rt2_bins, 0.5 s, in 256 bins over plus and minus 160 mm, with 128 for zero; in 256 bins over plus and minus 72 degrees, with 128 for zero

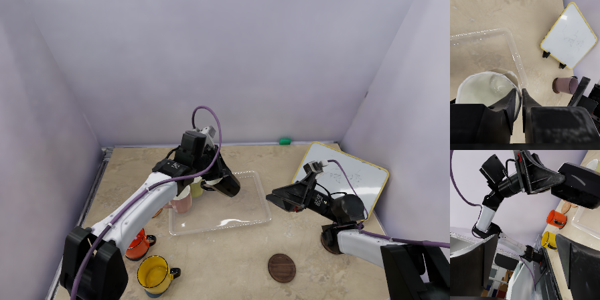R 320 -119 260, 46 87 20, 40 0 -92, 88. L 433 10 225, 59 -59 -55, -24 -78 57, 7. Camera -50 45 837, 69 -4 -73, -5 -100 1

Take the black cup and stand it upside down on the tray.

0 128 128 128 128 128 128 0 78 148 142 69 170 137 255
